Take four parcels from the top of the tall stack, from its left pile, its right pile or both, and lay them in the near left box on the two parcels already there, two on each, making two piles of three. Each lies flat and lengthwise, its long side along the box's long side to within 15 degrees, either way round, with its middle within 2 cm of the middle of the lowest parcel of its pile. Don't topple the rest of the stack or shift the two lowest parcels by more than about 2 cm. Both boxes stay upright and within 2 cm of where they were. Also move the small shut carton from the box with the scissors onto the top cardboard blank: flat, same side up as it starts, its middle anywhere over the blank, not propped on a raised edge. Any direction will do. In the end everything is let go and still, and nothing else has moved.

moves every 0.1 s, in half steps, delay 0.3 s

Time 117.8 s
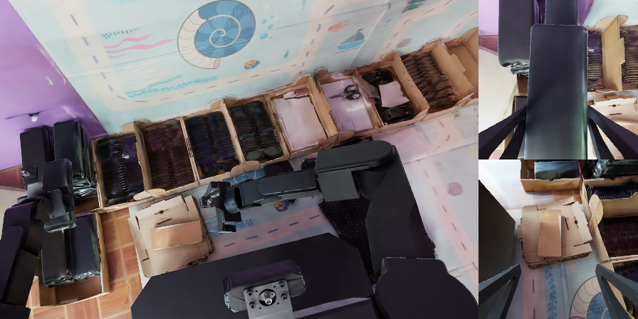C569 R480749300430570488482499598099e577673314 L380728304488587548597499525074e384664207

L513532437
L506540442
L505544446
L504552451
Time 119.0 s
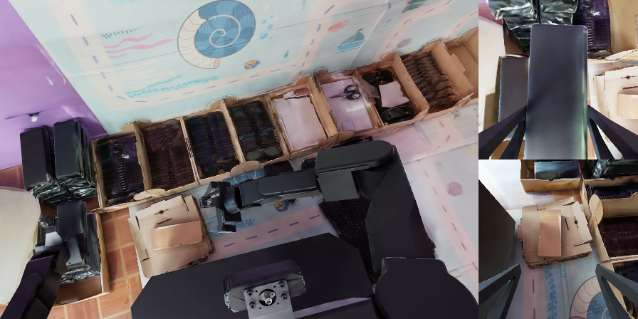C569 R480749300430570488482499598099e577673314 L386748280489585551597499523074e386663193

L482520489
L482520489
L486522490
L490522491
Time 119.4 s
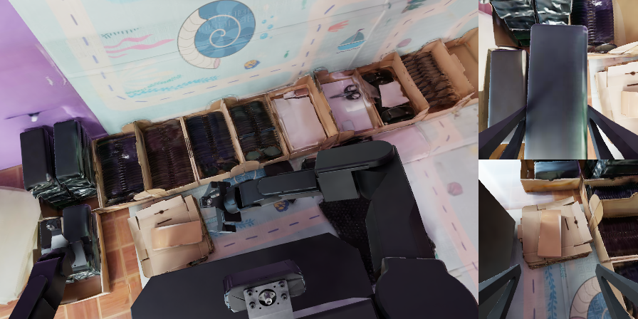C569 R480749300430570488482499598099e577673314 L387753279490586550597499523074e387667193

L485514492
L485508492
L487506493
L487504495
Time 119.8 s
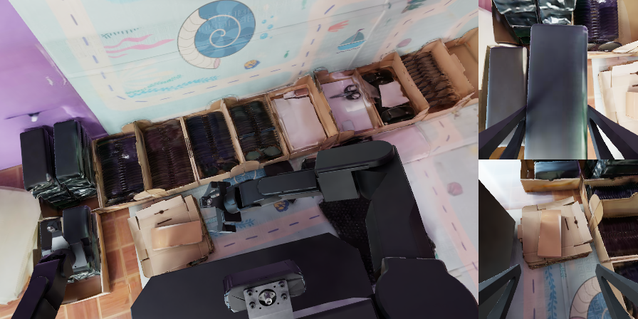C569 R480749300430570488482499598099e577673314 L386755279489586550597499523074e388668193

L487504495
L487506493
L491504494
L495502497
hold
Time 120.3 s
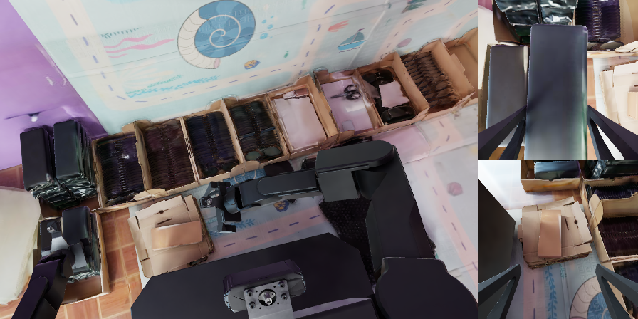C569 R480749300430570488482499598099e577673314 L386756278489586550597499524074e388668193

hold
hold
hold
hold
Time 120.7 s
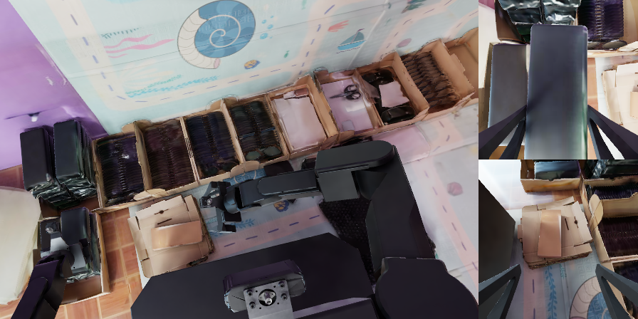C569 R480749300430570488482499598099e577673314 L385756278488586549597500524074e388669193

L500520502
L499536504
L500540502
L496530507
L490522508
L485518509
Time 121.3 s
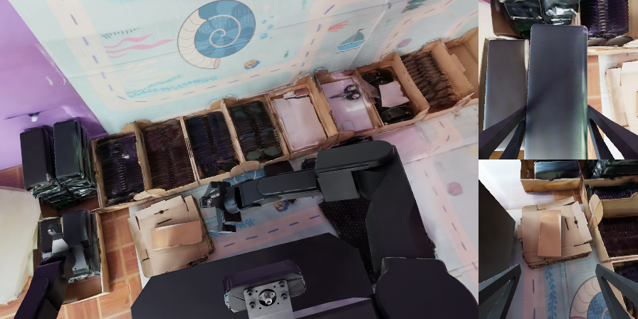C569 R480749300430570488482499598099e577673314 L384761277488586549597500524074e389671193

L492516506
L496510507
L496506509
L493506511
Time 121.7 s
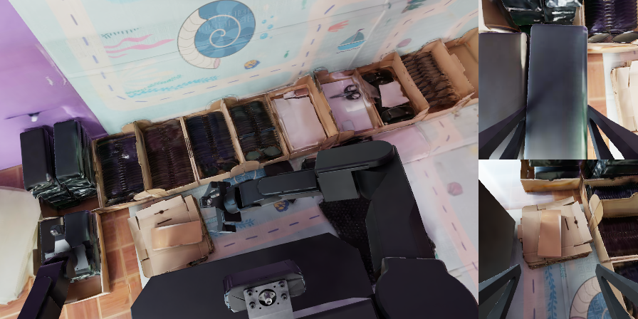C569 R480749300430570488482499598099e577673314 L383765278488587549597500524074e390674195

L489508510
L488508507
L493506504
L497502505
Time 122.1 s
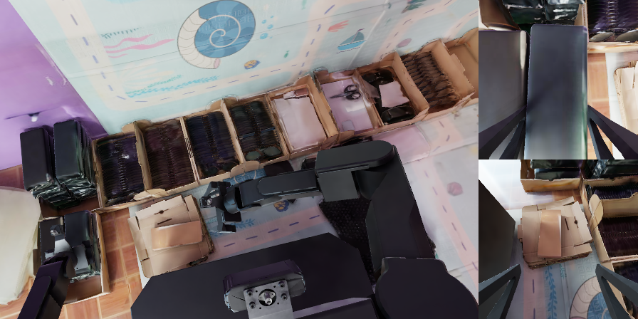C569 R480749300430570488482499598099e577673314 L382767278488586549597499524074e391675196

L499500504
L497500503
L497500503
L497500503
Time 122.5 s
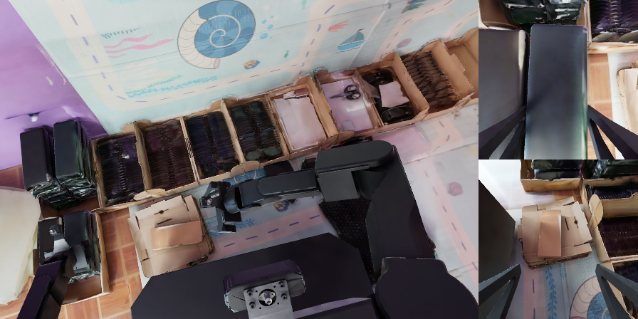C569 R480749300430570488482499598099e577673314 L381768279488586549597499524074e391675197

hold
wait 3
L507498504500500500514
L515498506500500500510
L515496506502502500509
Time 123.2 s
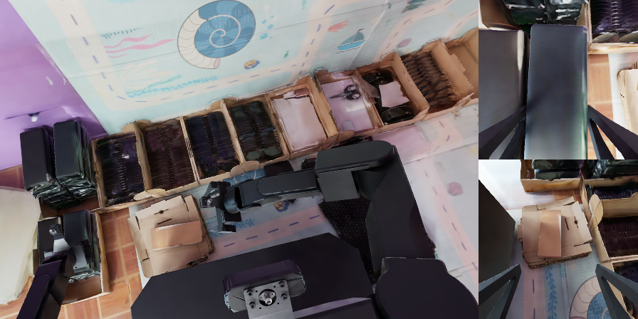C569 R480749300430570488482499598099e577673314 L381768279488586549597500524074e391676197

L512496503
L512496501
L512496501
L512464501
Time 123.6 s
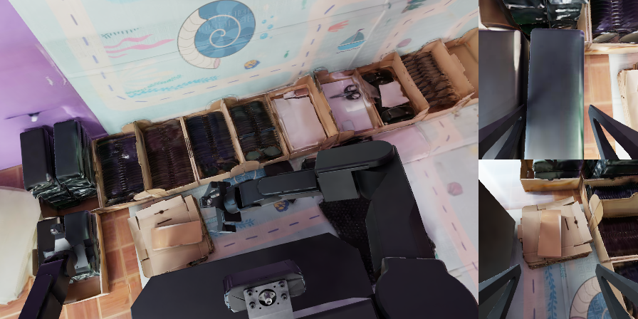C569 R480749300430570488482499598099e577673314 L381768279487586549597500525082e391676197

L508432502
L506398501
L497382503
L502388507
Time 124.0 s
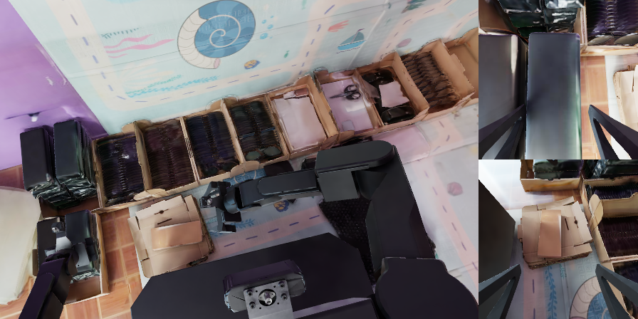C569 R480749300430570488482499598099e577673314 L383765280488586549597500524082e390674197

L509402506
L510446500
L508478500e500492490
L503498497e504506493
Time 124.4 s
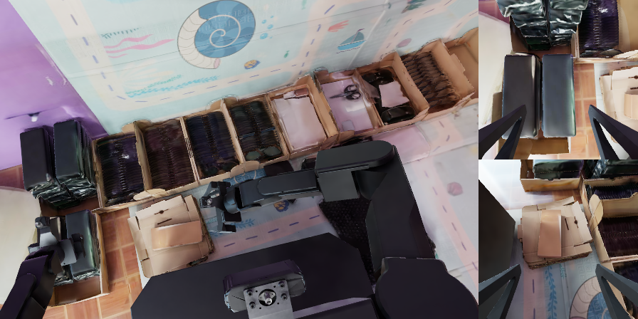C569 R480749300430570488482499598099e577673314 L382745280488586549597500524082e385662192

L507504498
L505504497
L505502497
L505502497
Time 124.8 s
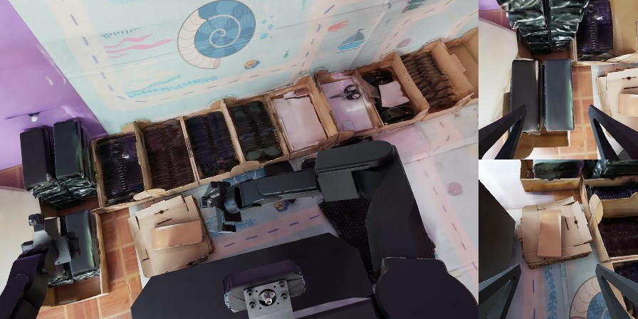C569 R480749300430570488482499598099e577673314 L382740280487586549597501524082e384658191

L504500499
hold
hold
hold
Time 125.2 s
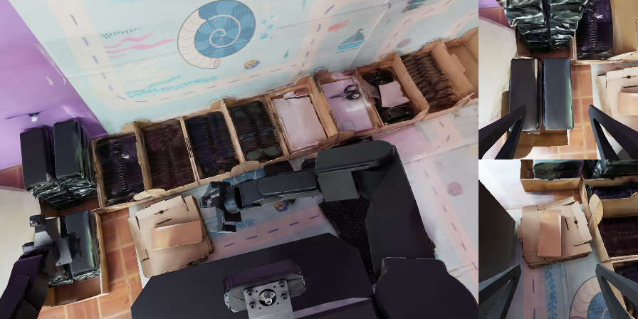C569 R480749300430570488482499598099e577673314 L382741279488586549597500524082e384658191

hold
hold
hold
hold
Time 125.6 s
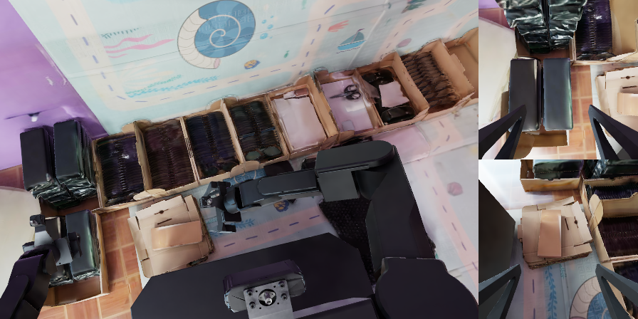C569 R480749300430570488482499598099e577673314 L382741279488586549597500524082e384658190

hold
hold
hold
hold
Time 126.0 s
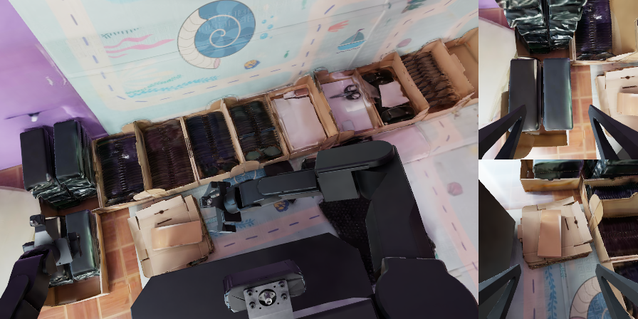C569 R480749300430570488482499598099e577673314 L382741280488586549597500523082e384658190

hold
hold
hold
hold
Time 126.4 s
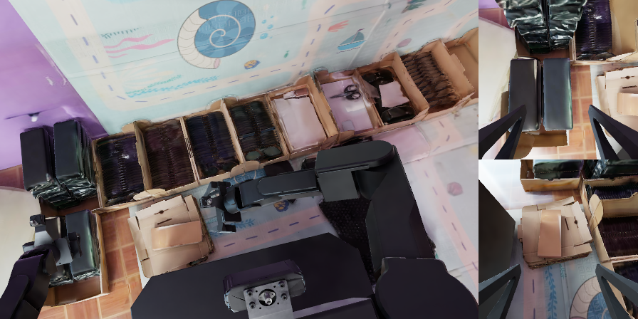C569 R480749300430570488482499598099e577673314 L382741280488586549597500523082e384658190

done
